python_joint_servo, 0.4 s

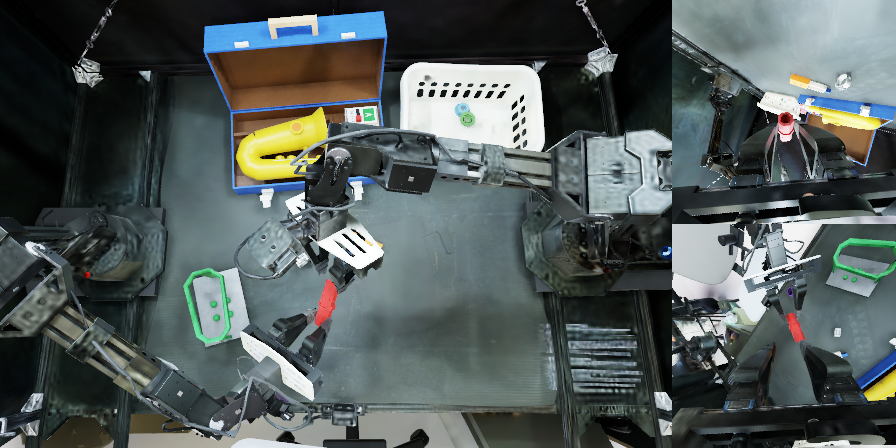R joints -7 23 -30 36 94 -39, -82 14 264, -58 9 -81, 66 63 -40, 35. L joints -42 17 12 62 72 38, -140 36 164, 58 -61 -54, 46 80 -40, 22. Camera -136 -5 860, 22 2 -98, -1 -100 -2
right.servo_j([-0.115, 0.394, -0.532, 0.637, 1.635, -0.687])
right.gripper.move(0.035)
left.servo_j([-0.736, 0.293, 0.218, 1.074, 1.251, 0.665])
left.gripper.move(0.022)

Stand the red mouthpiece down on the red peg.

right.servo_j([-0.114, 0.426, -0.500, 0.676, 1.621, -0.750])
right.gripper.move(0.036)
left.servo_j([-0.766, 0.247, 0.272, 1.161, 1.226, 0.666])
left.gripper.move(0.000)
